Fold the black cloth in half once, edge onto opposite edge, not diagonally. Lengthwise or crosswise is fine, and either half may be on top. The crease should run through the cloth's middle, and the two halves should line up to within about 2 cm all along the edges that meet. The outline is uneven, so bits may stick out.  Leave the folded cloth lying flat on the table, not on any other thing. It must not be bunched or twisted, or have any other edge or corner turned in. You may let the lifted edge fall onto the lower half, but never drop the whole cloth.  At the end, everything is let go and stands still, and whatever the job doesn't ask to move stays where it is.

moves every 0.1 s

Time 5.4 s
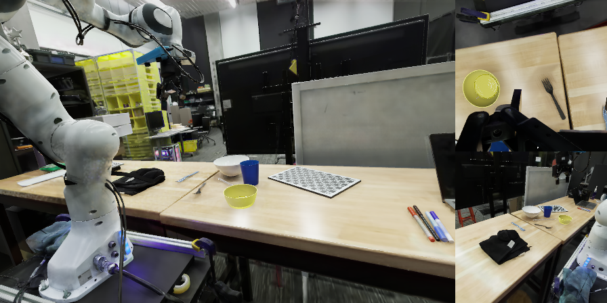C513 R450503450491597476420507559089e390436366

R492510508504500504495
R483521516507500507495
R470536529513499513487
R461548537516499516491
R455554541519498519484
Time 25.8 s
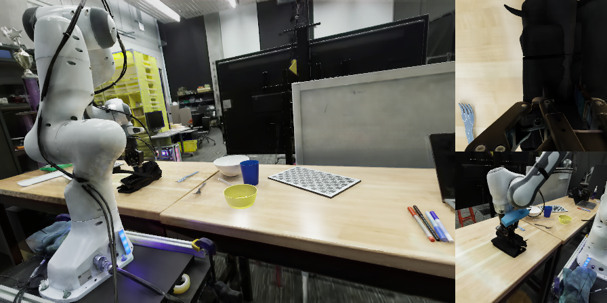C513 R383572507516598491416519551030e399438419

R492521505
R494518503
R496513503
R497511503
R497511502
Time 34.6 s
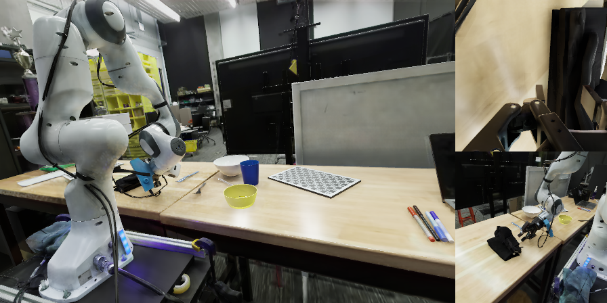C513 R391578496432550554461413531051e408438418

R477494518500500500512
R473494524
R474496524
R477499522498502499500
R483499518498503499500
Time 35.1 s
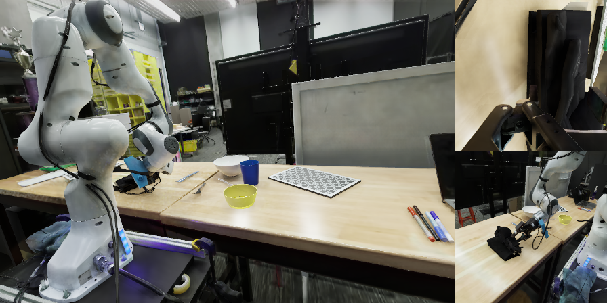C513 R381576503431549553460413528059e405438419

R488498515497503499500
R492496512497503499500
R494492511496503498500
R495488510495504496500
R494484509494504494500
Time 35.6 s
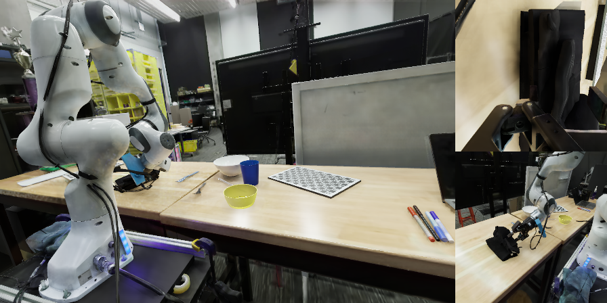C513 R379574506432552552458415531059e404437417

R494480507492503490500
R494477505489502488500
R492476505487502484500
R491475507485502482500
R488477510484502479500
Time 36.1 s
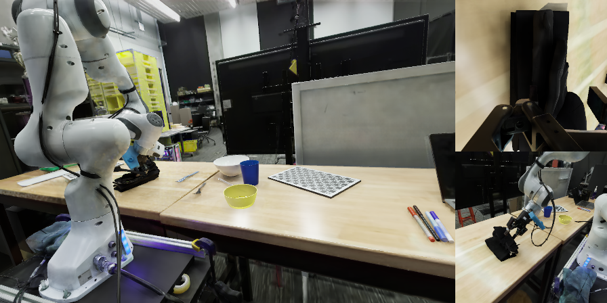C513 R376568508443571542444429543059e401434408

R486480512483503478500
R485486513484503479500
R488492512488504483500
R488496513488504484500
R492499511491504487500
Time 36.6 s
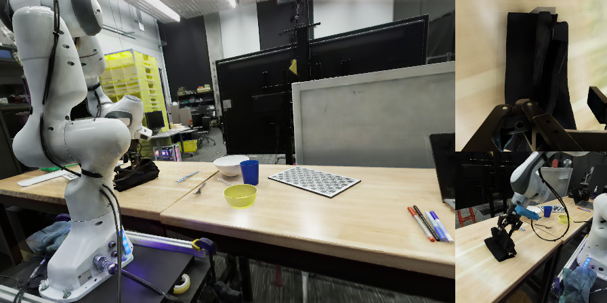C513 R371563511464589527428455553059e398433404

R490503513489504486495
R492505512491504488495
R487509515487503485500
R486513518483503481500
R485516522480503478500
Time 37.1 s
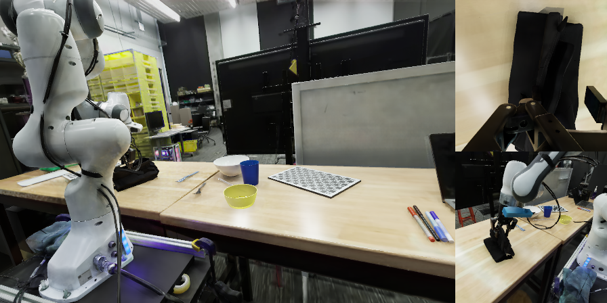C513 R368563513482597516422476558053e397434407

R485521525479504476492
R484525526478504476492
R485529524478503476489
R487531523479503476500
R491529520482502479494
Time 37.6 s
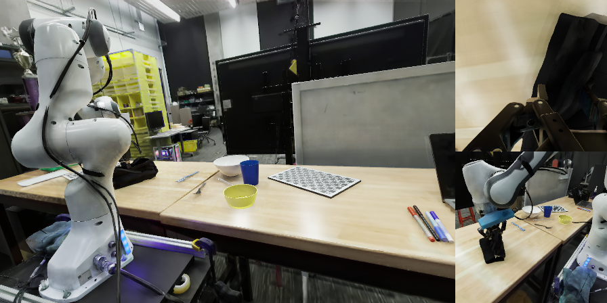C513 R364568518517598488422520560041e389442427

R494531517484502481500
R496526514489502488500
R496523511493502493500
R498523508496501497500
R499523506497501498500
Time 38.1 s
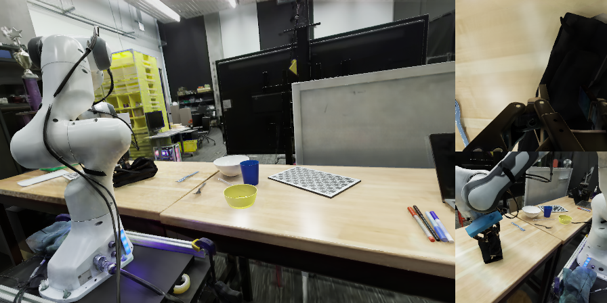C513 R363569521528593479427536558039e384449436

R500523504
R500523502
R500522501
R501522500
R501522499
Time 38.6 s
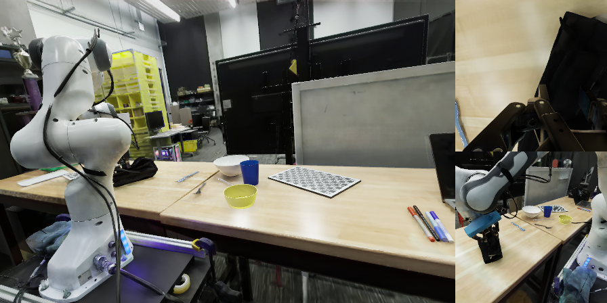C513 R363569522528593479427535558039e383450437

R501522499
R501522499
R501522499
R501522498
R501521498
R501521499
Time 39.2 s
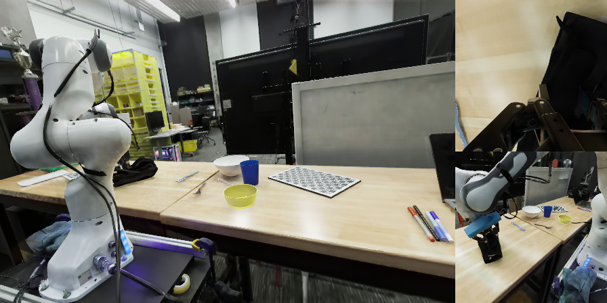C513 R363570522529593478427536558039e383450438

R500519499
R500519499
R500519499
R500519499
R500519499
R500519499
R500519499
R500519499
R500519500
R500519500
R501503498501501502500
R502486497503501505500
R504482495510503514500
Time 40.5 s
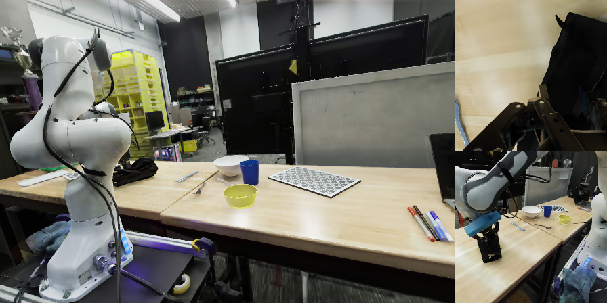C513 R363569523529593479427535558039e383450437

R504481491516504522500
R506483484521505528500
R510485477523506530500
R512490472526507531500
R514495470527507531500
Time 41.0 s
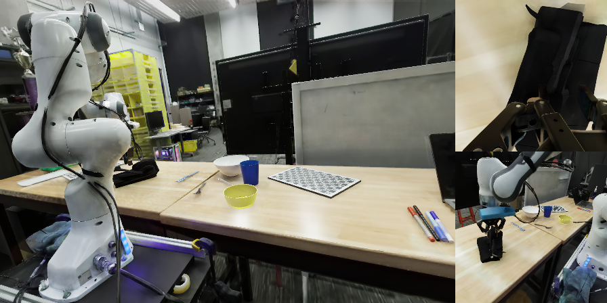C513 R365564524492599507427489568039e393439421

R510498472524506527500
R515502474522506520500
R512501481518505515500
R511502485516504512500
R508501488513503509500
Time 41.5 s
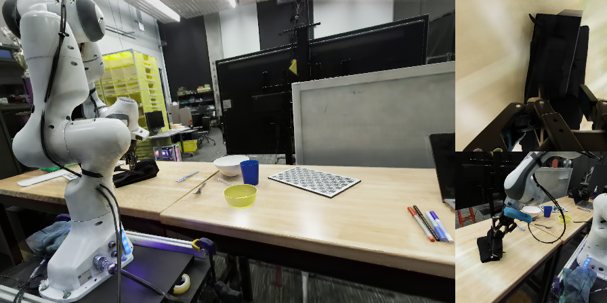C513 R368565518468590531439456566039e396435410

R507503490512502509500
R505504492515503510500
R504507491515503512500
R505506494518504513500
R506510497522504517500
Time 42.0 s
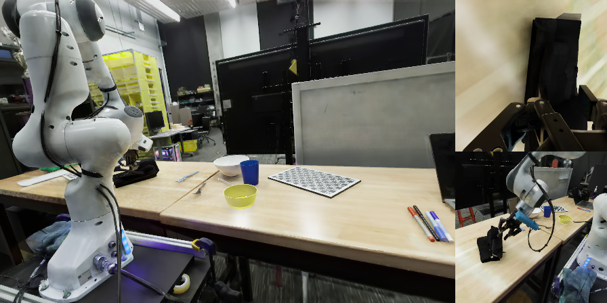C513 R369567515456575549451434557039e396435411

R509513500527505520500
R511516503526505518500
R512519504523506515500
R508519504517505511500
R503518505513504509500
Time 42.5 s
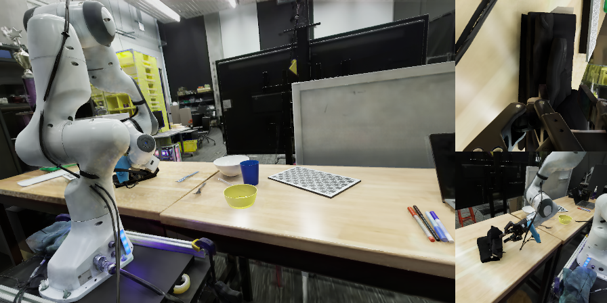C513 R371571515443546569472411536039e400437417

R501515505509503506500
R501512505507503504500
R503509504505503502500
R504506503503503501500
R505505503502503500500
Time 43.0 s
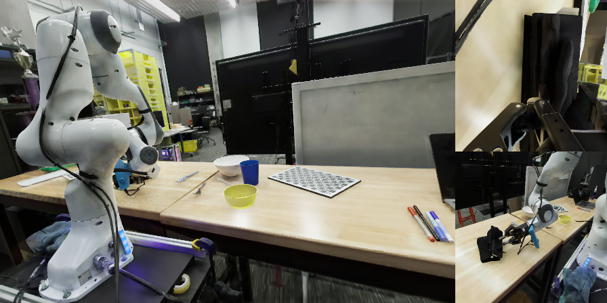C513 R370574516441538572476408530039e400440424

R505504502501503500500
R505503502501503500500
R504504501
R502503500
R499503499
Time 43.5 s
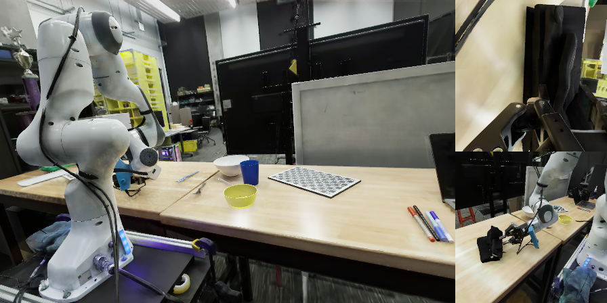C513 R371575516443537574477407529039e401440425

R498501499
R498500499
hold
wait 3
R496500505500500501500
R493501510501500501500
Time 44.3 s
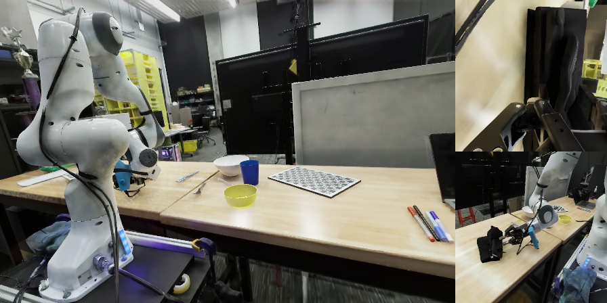C513 R371575516443537573477407529039e401441426

R490501513502500502500
R490502515502500502500
R490504515
R491505514
R493504511
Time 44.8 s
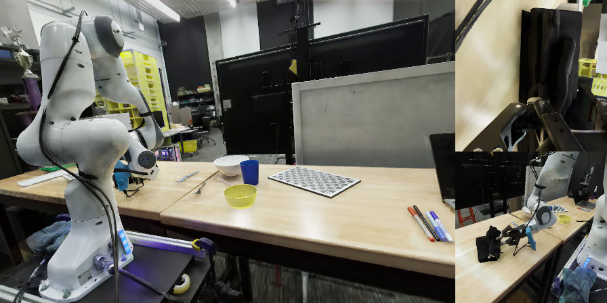C513 R368575520443534575480406527039e400442428

R495504508
R497503506
R497503504
R497502504
R497502504
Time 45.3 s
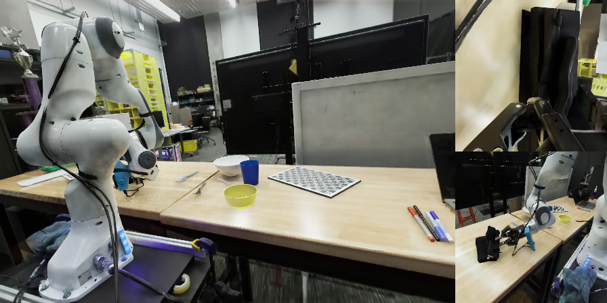C513 R367575521443534575480406527039e400442429

R497502504
R497502503
R498502501
R500502500
R502502499
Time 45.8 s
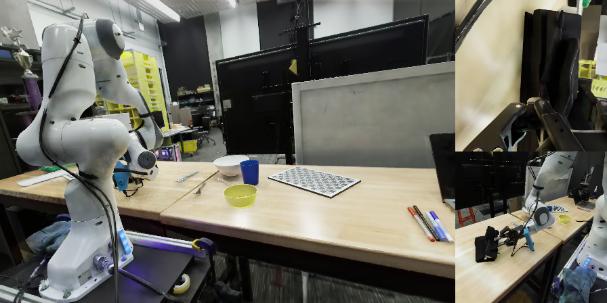C513 R366575522442534574479406527039e399443430

R503501499
R502500500
hold
hold
hold
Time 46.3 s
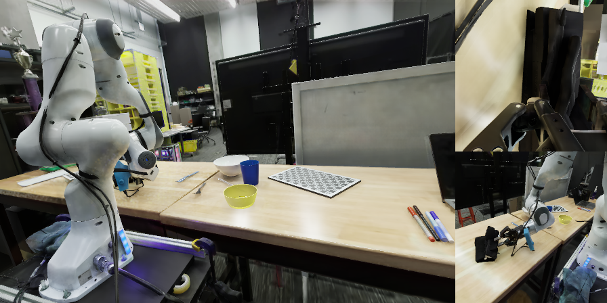C513 R367576522443534574479406527039e399443430

hold
hold
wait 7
R499497501496500497500
R498495502492500494500
R495491505489500492505
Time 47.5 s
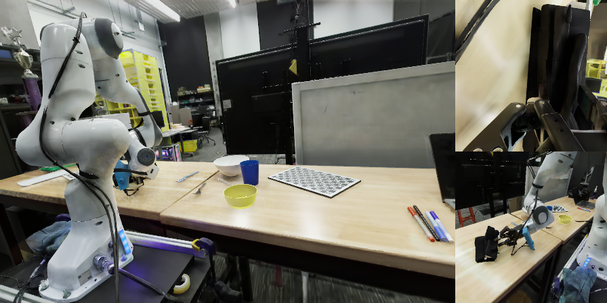C513 R367577522445541573475409532039e398442428

R492488506487500490505
R489489508489499492500
R488492508491499494500
R492499505495498497491
R497505501497498498491
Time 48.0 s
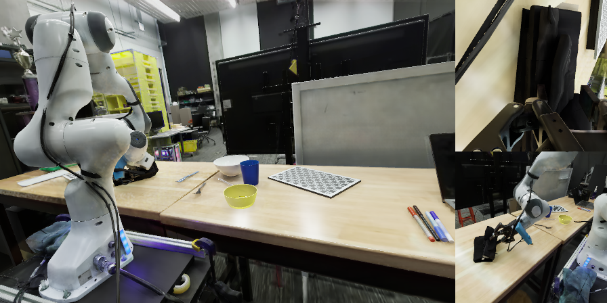C513 R364573525450553568468416543038e396439423

R500508497498498499485
R501509496499498500492
R500509497499498500467
R500508497499498500474
R500508497499498500476
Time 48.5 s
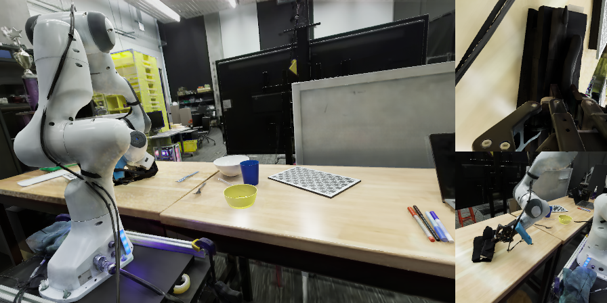C513 R365573525450554568467416543012e396440423

R500507497499498500486
R500507497499498500491
R500507498499498500491
R500506498499498500491
R500506498
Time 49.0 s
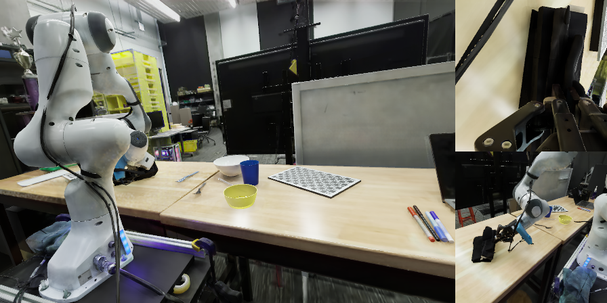C513 R365574525449555567466416543010e396440423

R500505499
R500505499
R500504499
R499504499
R499503499
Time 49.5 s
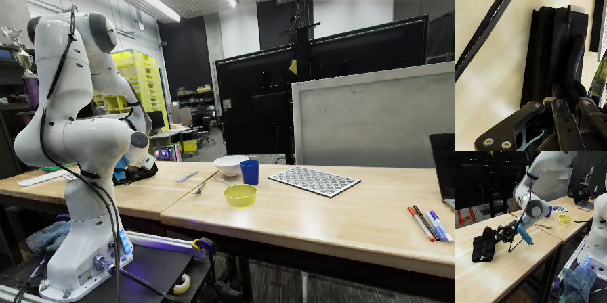C513 R365574525449554566467416543010e396440424

R500503499
R500503499
R500503499
R500503499
R499503499
R499503499
R499503499
R499503499
R499503499
R499503499
R499502499
R502498496
R505493492499499500491
R509487486499497499491
R513481480499496499491
R519476473498494497491
R523472467497493496491
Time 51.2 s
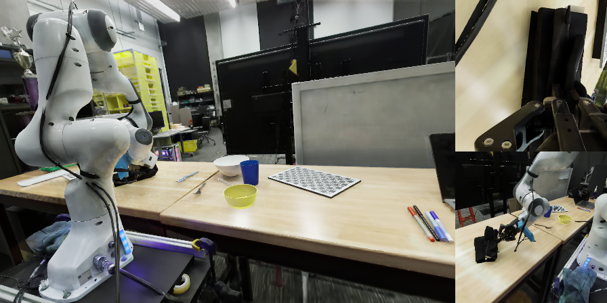C513 R367574522446557562464418543010e397439422

R528471464496491495491
R531471464496489495491
R533473465497487494491
R534476466497486493491
R533479467497486493491
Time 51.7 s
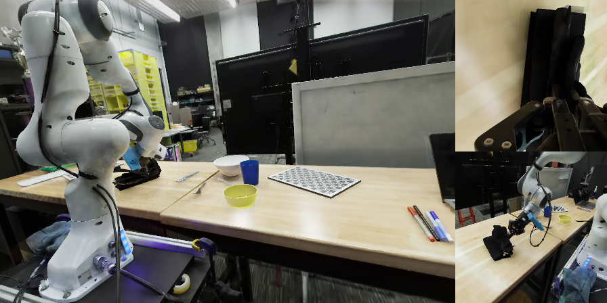C513 R380571509442569544446428542010e401435411

R531481468497486494491
R531482470498487495491
R532484472498487495491
R533487473498489495491
R534489474498490494491
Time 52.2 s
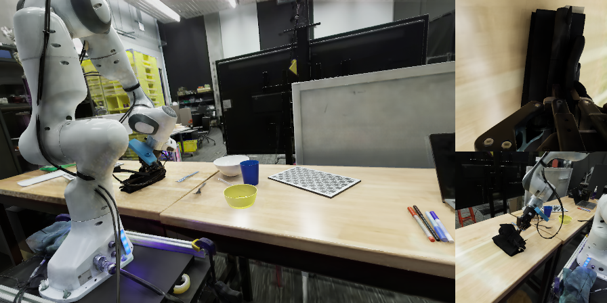C513 R391570501443577529432436536010e404434406

R532491477498492494491
R530493479499494494491
R524494482499496496491
R519495484499497497491
R512495488
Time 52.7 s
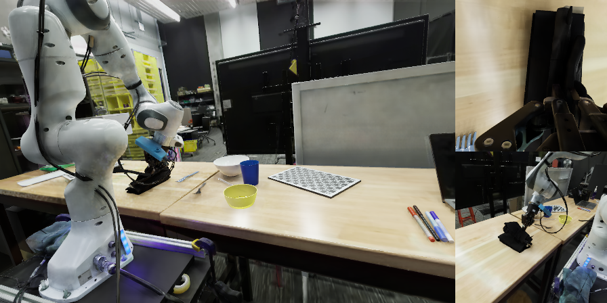C513 R402570495446582521425442532010e406433403

R508496490
R505496492
R503495493
R503495493
R503495493
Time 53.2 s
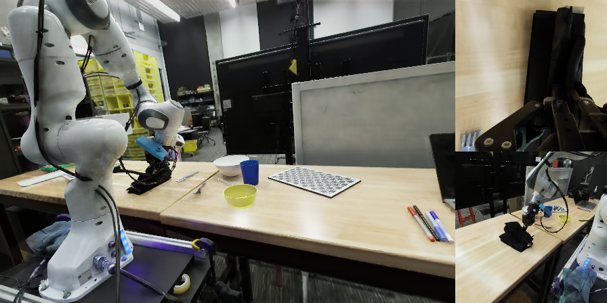C513 R403570494447582521424443531010e406433402

R502495494
R500495495
R499496497
R497496499
R497496502
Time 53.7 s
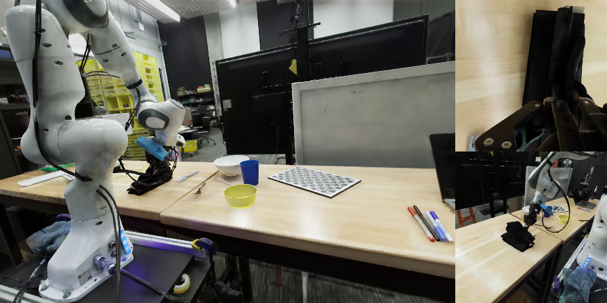C513 R404570492447582521424443532010e406433400

R497496503
R497496504
R497496504
R497497504
R498497504
R498497504
R498498503
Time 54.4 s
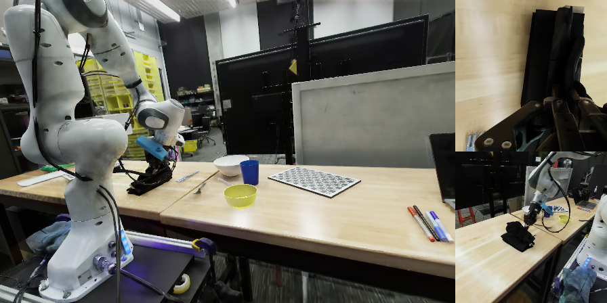C513 R404569492447582521424443531009e406433400

R499498503
R499499503
R500499502
R500500502
R500500502
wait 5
R499498502497501494491
R497495502494501488491
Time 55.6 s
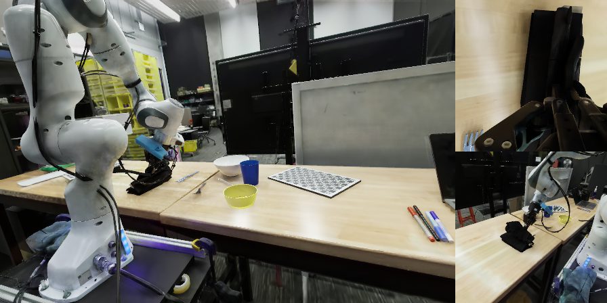C513 R403568493447582521424443532009e406433399

R495491503490500479491
R494487504487500472491
R492485505486500468491
R492485505486500466491
R493487506486500466491
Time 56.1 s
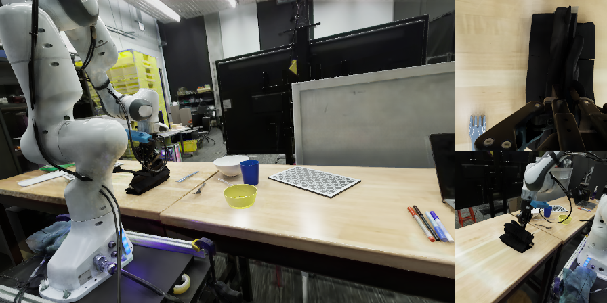C513 R399565494476597504411476538009e402432396

R496489507485501467491
R497492508484501467491
R498495511484501467491
R496500514483501467491
R494503516482501467491
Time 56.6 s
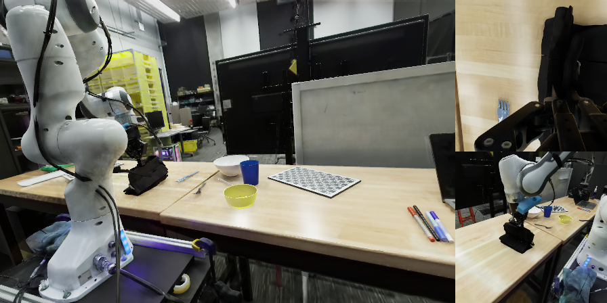C513 R394559495522596483411527538009e397434404

R492506518482500467491
R490509520482500467491
R489511521482500467491
R488513521482500467491
R488515521482500467491
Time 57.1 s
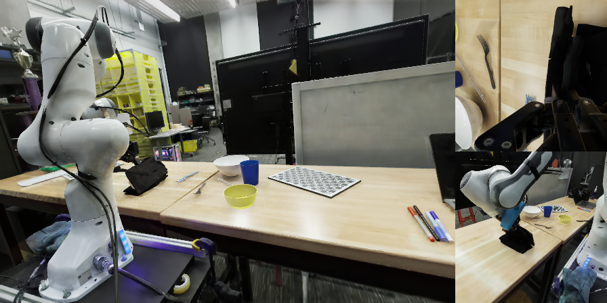C513 R389559497558573464431567527009e392444429

R488516521482500466491
R489517521482500466491
R490518521482500465491
R491518520484500468491
R492518519486500471491
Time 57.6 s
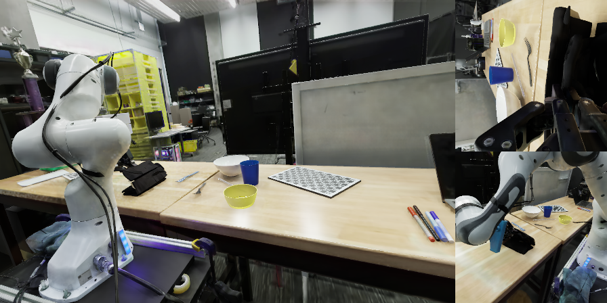C513 R385563499580536452464593509009e378467452

R495515517490500477491
R497511516492500482491
R500507514496500489491
R501503513498500494491
R503501511499499497491
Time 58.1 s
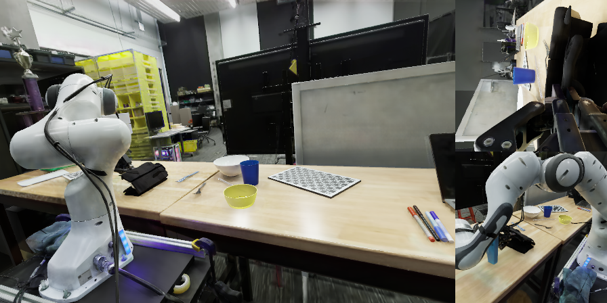C513 R383567501584517449481598502009e370483458

R504500510
R504500508499498498492
R504500507498498498491
R504501506498498498491
R502501504
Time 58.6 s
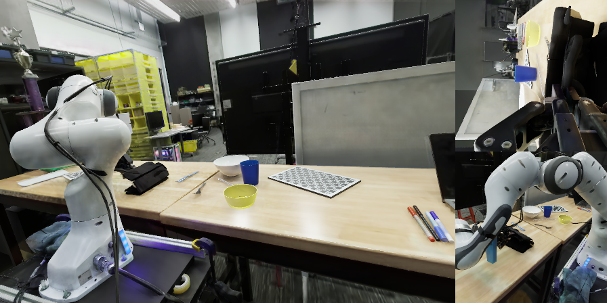C513 R384567503585516449482598502009e369485458

R501501502
hold
hold
hold
hold
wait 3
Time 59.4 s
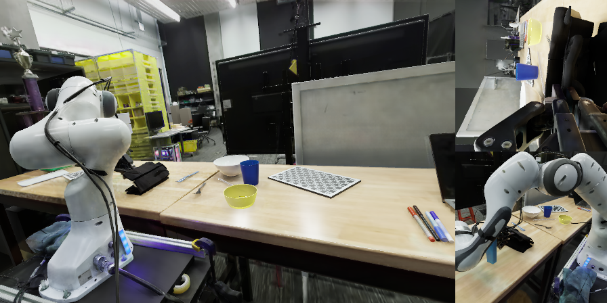C513 R384567503585515450483599501009e368486459

R499503500500500500514
R498505500500500500506
R495510502504499505534
R491514504507499510525
R488512506513499519531
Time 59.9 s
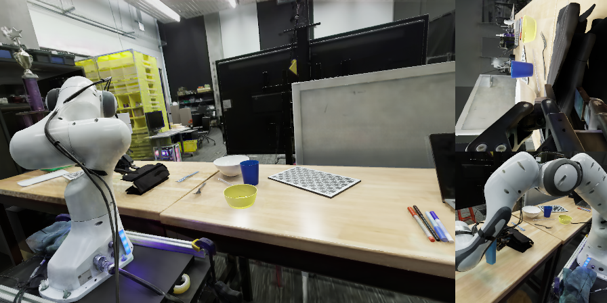C513 R383570506585520452479598503032e369484458

R486506505518500526521
R487499500521501531511
R491492495523503534500
R497491490523503535500
R501492485523504534500
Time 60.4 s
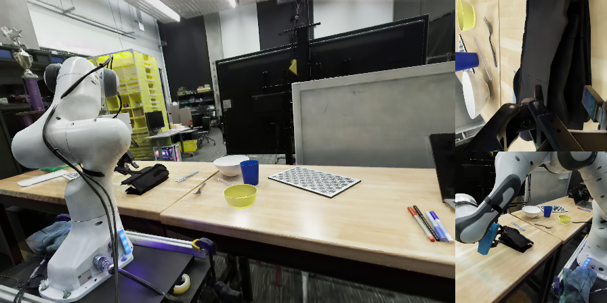C513 R378571513570561464443579524048e379466451

R504495479519504528500
R504498476515504522500
R502500475509503514500
R499502477505502508500
R496503481503502505500
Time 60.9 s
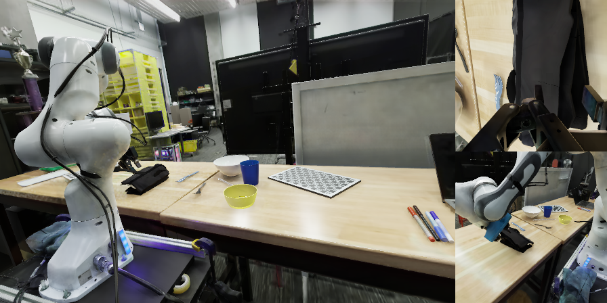C513 R380570511556579473430562535048e388451439

R494504485502502504500
R494503487501503504500
R495502488501503504500
R497500491501503503500
R499498494502502501500
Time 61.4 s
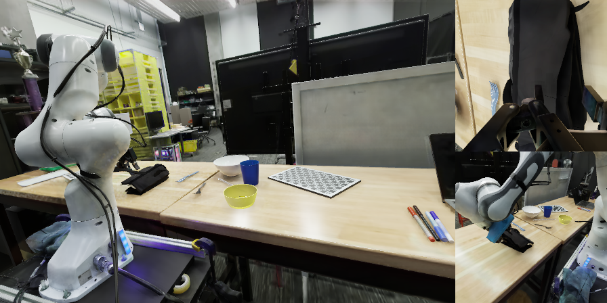C513 R379571508553581473428559536048e389449438

R500498496
R499499498
Re504501502
Re504502504
R501502502
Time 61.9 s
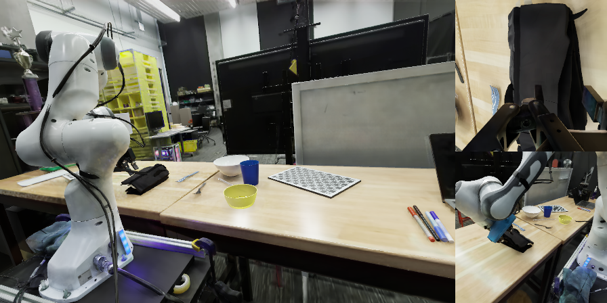C513 R378570507551581473428558538048e390448436

R503501503
R502501503
R501501503
R501501503
R501502502
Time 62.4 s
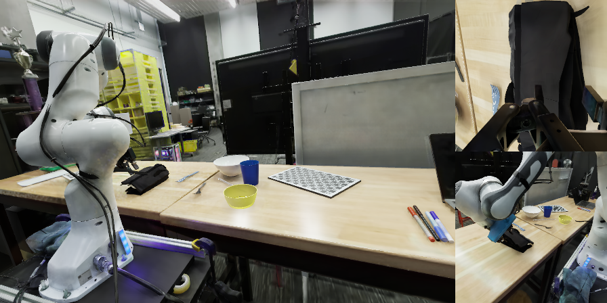C513 R379570507552581474428558537048e390448437

R501502502
hold
hold
R499499502
R499498501
